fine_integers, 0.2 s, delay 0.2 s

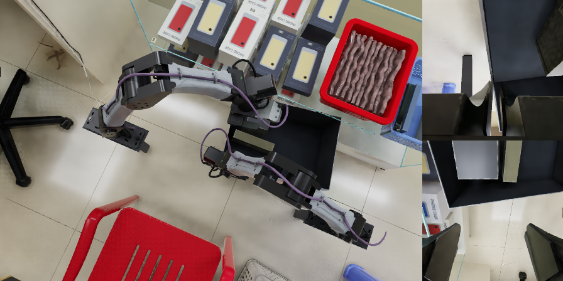R -229 -26 3, -4 33 -94, 100 8 -2, 86. L -64 83 -154, -12 19 -97, -99 -13 10, 9. Camera 63 -20 975, -16 -7 -99, -39 92 0
-22949,-2619,322,-19483,-20981,-3128,8642,-6399,8280,-15428,-22869,20324,3418,893

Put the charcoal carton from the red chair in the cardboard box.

-21788,-5330,2356,-19653,-21066,-3358,8700,-6402,8280,-15428,-22876,20314,3418,0
